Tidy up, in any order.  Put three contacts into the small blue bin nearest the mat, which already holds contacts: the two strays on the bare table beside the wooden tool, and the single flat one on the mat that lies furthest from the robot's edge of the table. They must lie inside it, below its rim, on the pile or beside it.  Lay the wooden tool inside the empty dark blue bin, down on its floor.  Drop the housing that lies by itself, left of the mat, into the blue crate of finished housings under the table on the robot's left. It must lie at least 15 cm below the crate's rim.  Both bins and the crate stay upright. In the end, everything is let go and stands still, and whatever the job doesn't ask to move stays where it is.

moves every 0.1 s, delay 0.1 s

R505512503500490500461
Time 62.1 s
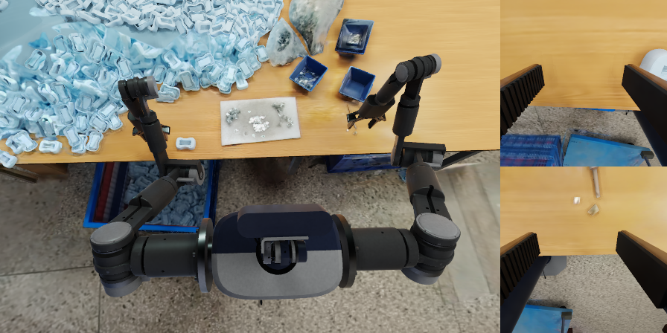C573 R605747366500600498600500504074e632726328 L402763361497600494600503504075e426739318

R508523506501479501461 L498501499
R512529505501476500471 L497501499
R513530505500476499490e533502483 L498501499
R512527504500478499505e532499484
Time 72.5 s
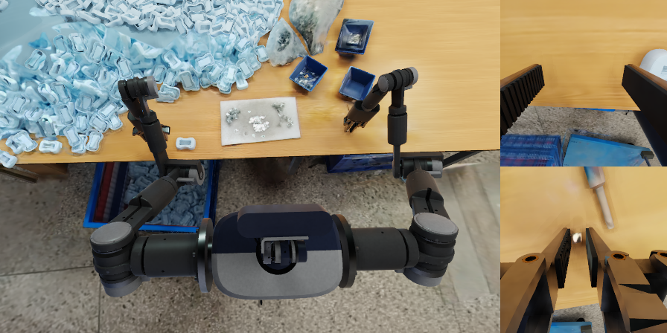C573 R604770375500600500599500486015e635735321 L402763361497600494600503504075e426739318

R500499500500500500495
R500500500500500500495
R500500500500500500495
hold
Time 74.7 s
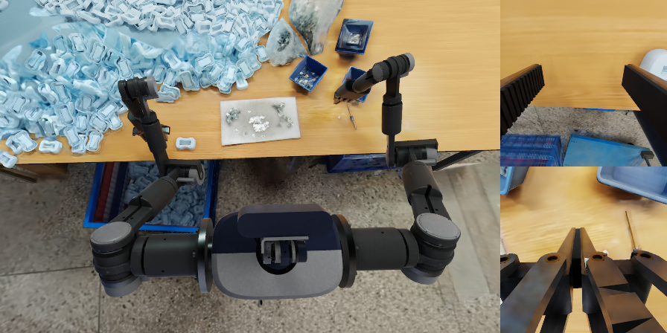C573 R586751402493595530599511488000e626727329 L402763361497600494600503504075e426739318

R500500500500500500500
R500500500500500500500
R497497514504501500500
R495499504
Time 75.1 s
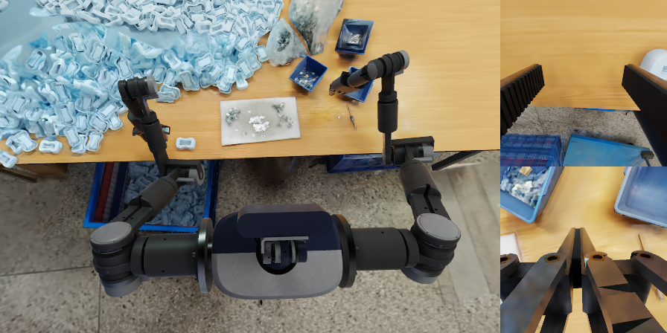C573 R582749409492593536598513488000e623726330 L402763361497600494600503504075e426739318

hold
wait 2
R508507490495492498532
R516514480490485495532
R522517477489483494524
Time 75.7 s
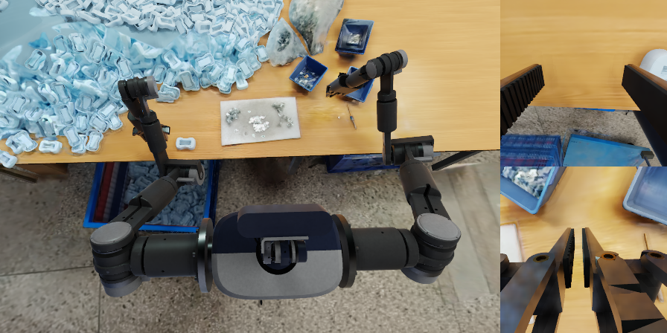C573 R582751406491595531599511496017e624725330 L402763361497600494600503504075e426739318

R522517476488481493506
R523521476488481493500
R522523476488481493500
R518523482489483493500
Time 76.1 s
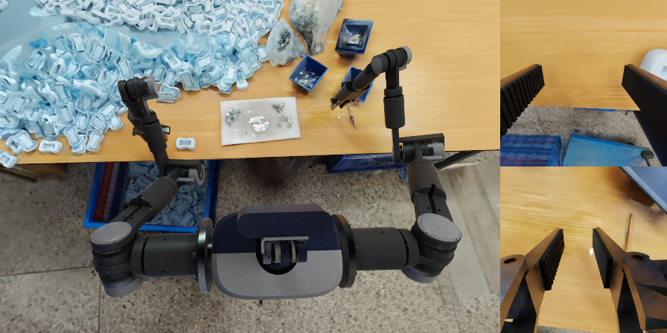C573 R591760395494599511597503525030e630722331 L402763361497600494600503504075e426739318

R511522489490485494500
R505512494494492497500
R501502499
hold
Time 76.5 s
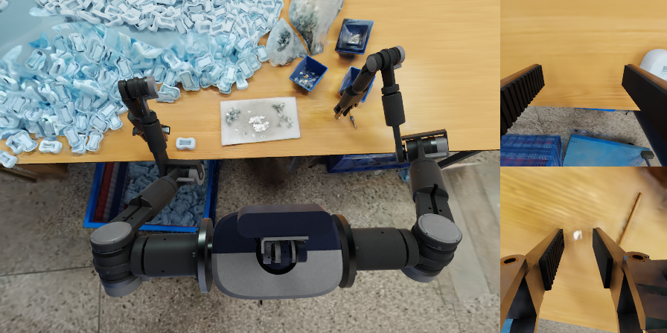C573 R596767391501600499591500541030e632720331 L402763361497600494600503504075e426739318

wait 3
R499503499
R499506498
R499507498
R499507498
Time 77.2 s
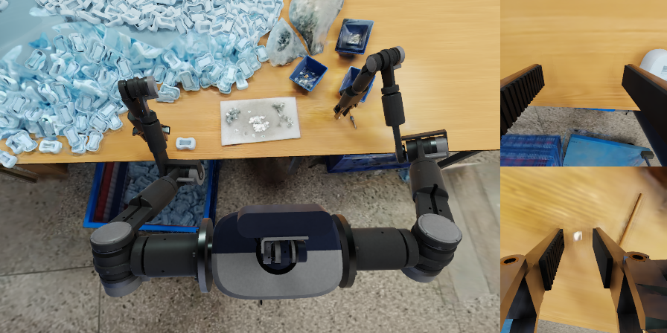C573 R596768391501600499591500541030e632721331 L402763361497600494600503504075e426739318

R500505499
R500504500
R500503500
R500503499
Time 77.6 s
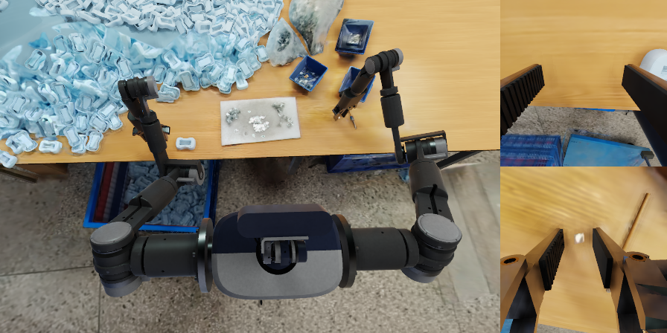C573 R596769391500600500591500541030e632722330 L402763361497600494600503504075e426739318

R500502499500499500495
R500501500500499500495
R501501500500500500493
R500501500500500500493
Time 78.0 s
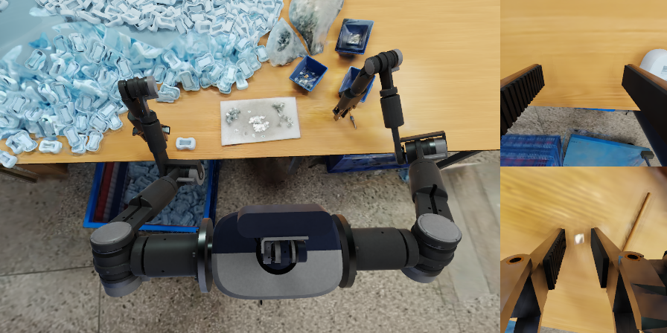C573 R596770391501600500591500541026e632722330 L402763361497600494600503504075e426739318

R500500500500500500493
R500500499500500500493
R500501500500500500493
R500501500500500500493
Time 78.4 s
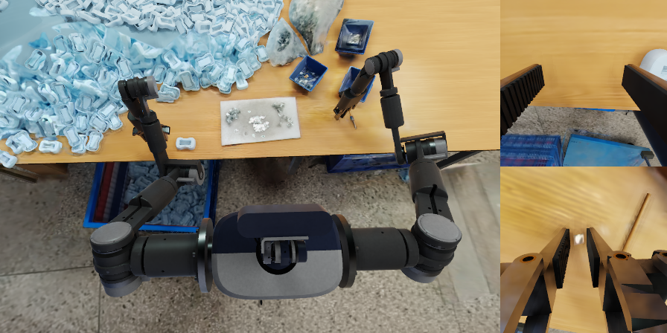C573 R596770391501600500591499541018e632722330 L402763361497600494600503504075e426739318

R500500500500500500494
R500500499500500500495
R499499499500500500495
R500500500500500500495
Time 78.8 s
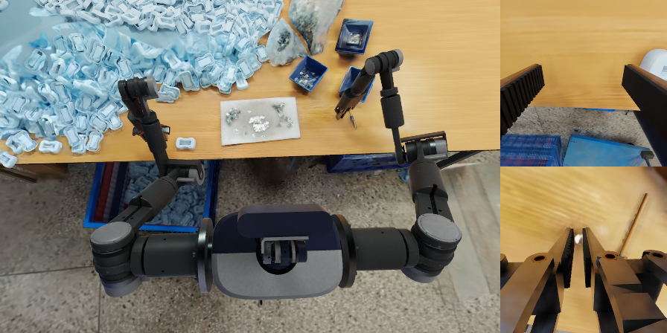C573 R596770391501600500591499541009e633722330 L402763361497600494600503504075e426739318

R500500500500500500495
R500500500500500500495
R500500500500500500507
hold
hold
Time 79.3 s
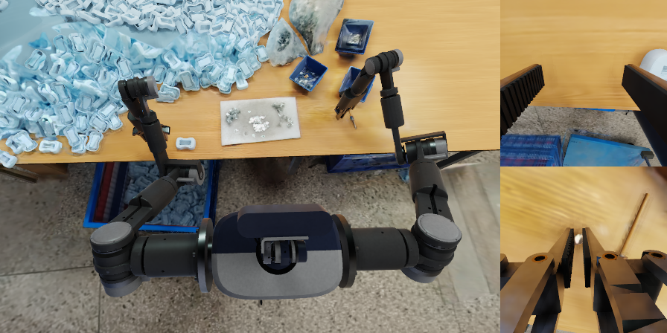C573 R596770391501600500591499541009e633722330 L402763361497600494600503504075e426739318

hold
R500500500500500500507
hold
hold
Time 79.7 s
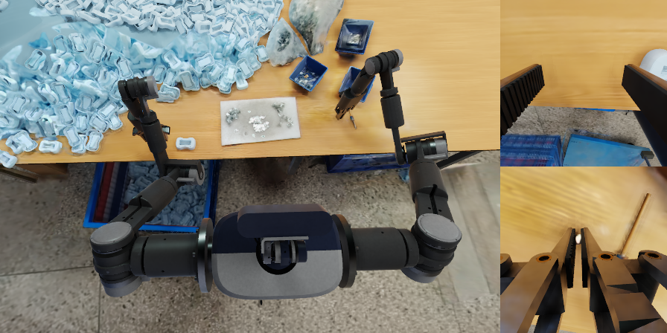C573 R596770391500600500591500541005e633722330 L402763361497600494600503504075e426739318

R500494500501500500507
R500487500502500500500
R497479505505500501500
R494473510507500502507
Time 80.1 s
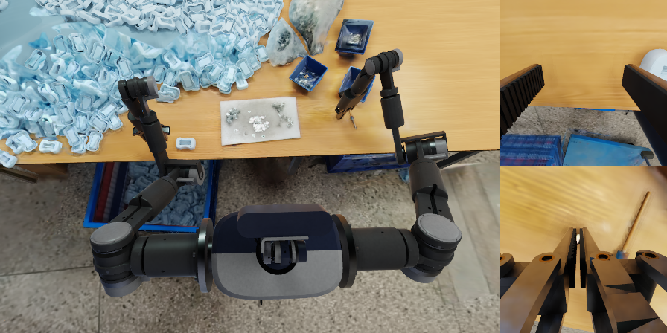C573 R595768390501600500591499542003e633722330 L402763361497600494600503504075e426739318

R490476517508500502500
R486483522507500502500
R485485522506500502500
R482484522507500502500
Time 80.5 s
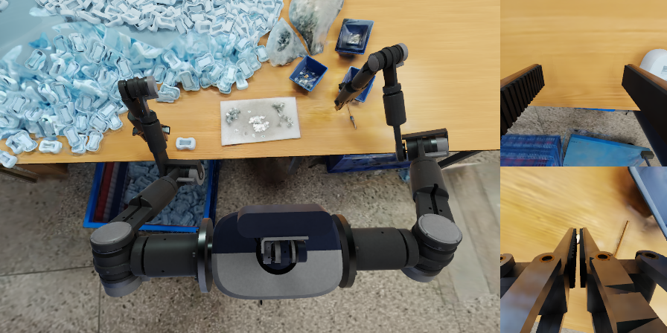C573 R592759396498599511591497542003e632719332 L402763361497600494600503504075e426739318

R483485522507500501500
R483486522506500501500
R482487523506500502500
R482488523507500502500
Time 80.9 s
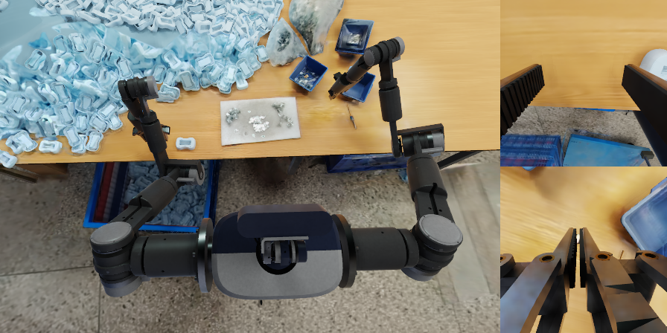C573 R584753407495598522591496541003e626716335 L402763361497600494600503504075e426739318

R482490523507500502500
R482491523506500502500
R481492524506500501500
R481493524506500501500
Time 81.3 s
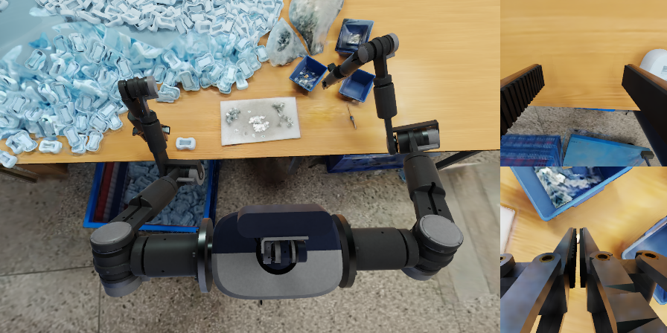C573 R576749417493595531591494540003e622714336 L402763361497600494600503504075e426739318

R481495523506500502500
R481496524506500502500
R482498523506499501500
R482498521506499501500
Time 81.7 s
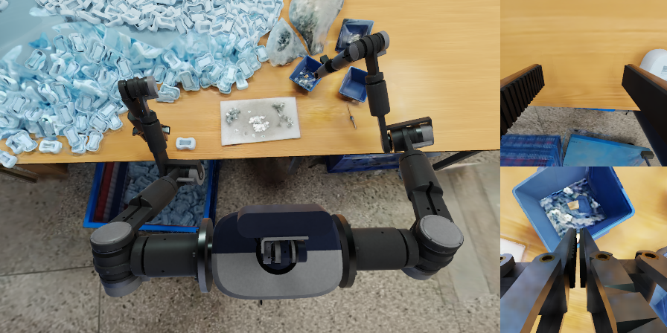C573 R569747427491592539592493539003e617713338 L402763361497600494600503504075e426739318

R489499511503500501500
R497500502
hold
hold
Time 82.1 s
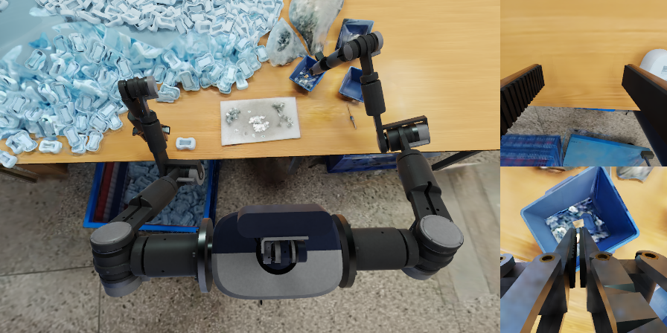C573 R565747432489589544592492539003e614713338 L402763361497600494600503504075e426739318

hold
R499509505
R498518510
R498522510
R497523509
R497522509
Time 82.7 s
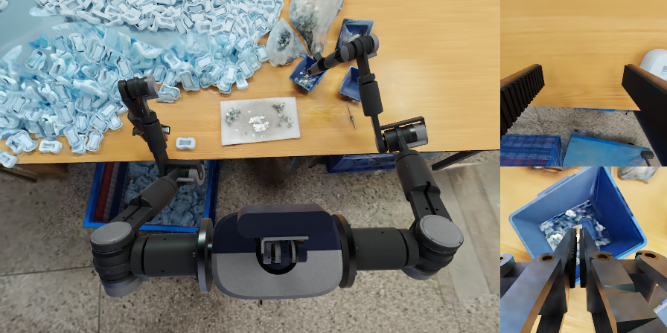C573 R564753436489589544592492539002e612714337 L402763361497600494600503504075e426739318

R497521509
R499513505499500500518
R499505501500500500518
R500501500500500500513
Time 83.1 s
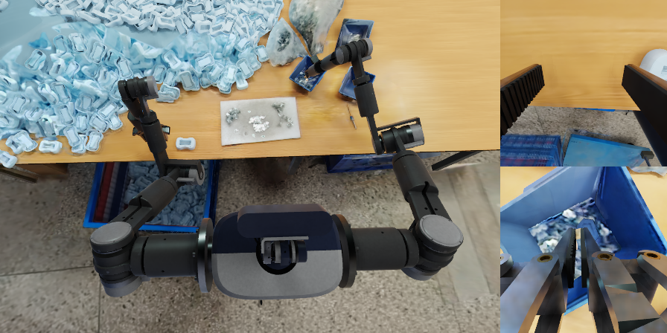C573 R563760439490589544592492539010e610715337 L402763361497600494600503504075e426739318

hold
hold
hold
hold
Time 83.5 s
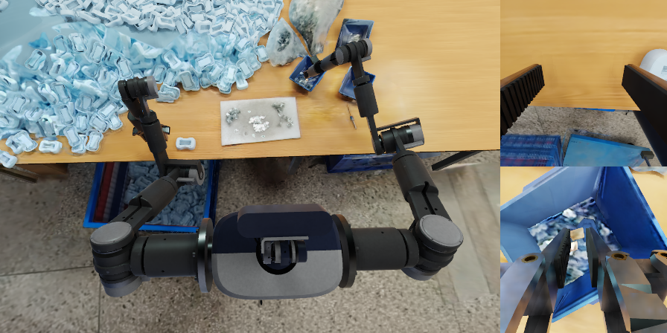C573 R563761439490589543592492539016e611715337 L402763361497600494600503504075e426739318

R501484492
R503468484
R490466480501500500516
R475469476501501501516
R457483474499502501511
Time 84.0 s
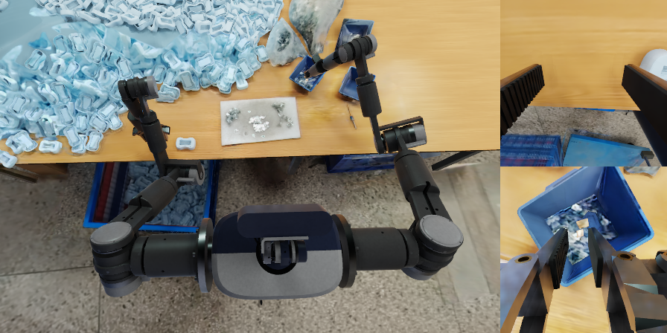C573 R561750431490590543592492538025e610714337 L402763361497600494600503504075e426739318

R444495474499502501500
R437502473499501502500
R437505473498501502500
R438508472498501501500
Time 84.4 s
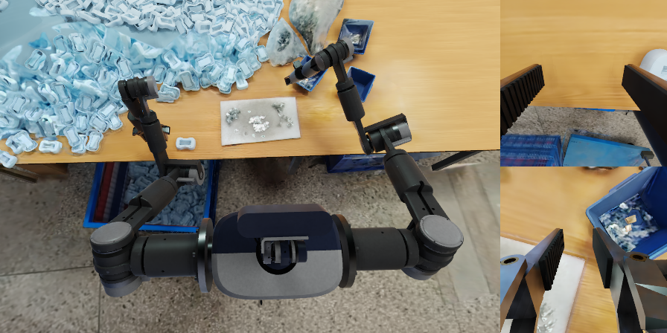C573 R543747422490590543594494535030e600714337 L402763361497600494600503504075e426739318

R439508472499501502500
R439510472498501502500
R440511472498502501500
R446512474499502501500
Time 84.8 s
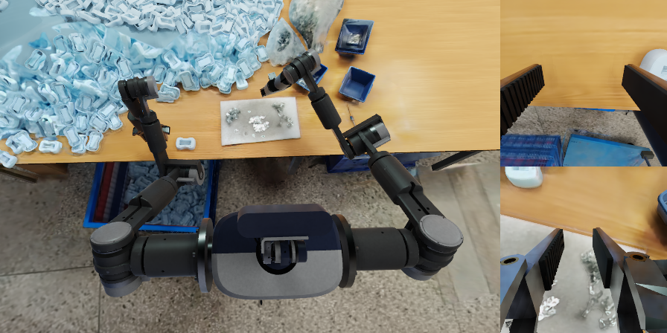C573 R519751411489591541595497532030e583715333 L402763361497600494600503504075e426739318

R452514477498501502500e476493493
R463516482e486493497
R476516489
R488510494
